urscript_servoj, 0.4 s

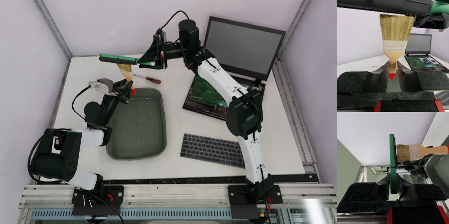R joints 30 128 123 -1 -67 87, 380 114 358, -12 99 -5, -4 -5 -100, 18. L joints -10 87 25 77 15 -10, 393 187 236, 87 -42 27, -46 -88 10, 23. Camera -181 -3 958, 51 3 -86, 0 -100 -3
servoj([0.5221, 2.2415, 2.1492, -0.0185, -1.1668, 1.5189]) # right
rq_move(201) # right
servoj([-0.1734, 1.5109, 0.4327, 1.3471, 0.2705, -0.1760]) # left
rq_move(185) # left

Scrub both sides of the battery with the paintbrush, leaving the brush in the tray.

rq_move(255) # right
servoj([0.0163, 1.5074, 0.4456, 1.3562, 0.2578, -0.1712]) # left
rq_move(255) # left
